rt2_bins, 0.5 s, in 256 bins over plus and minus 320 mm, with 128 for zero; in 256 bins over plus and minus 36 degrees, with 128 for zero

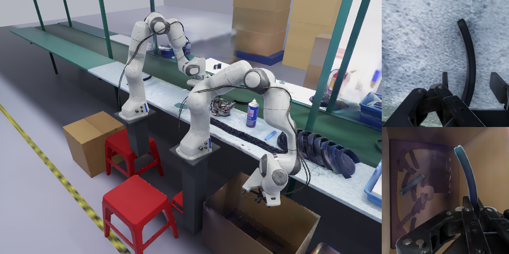R 31 -727 609, 34 34 -88, 93 -2 36, 8. L 423 91 764, 0 0 -100, -21 98 0, 57. Camera -917 -1127 1675, 60 59 -54, 70 -71 0

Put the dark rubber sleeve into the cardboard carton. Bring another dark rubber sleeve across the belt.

0 132 134 80 121 123 120 255 128 128 128 128 128 128 91
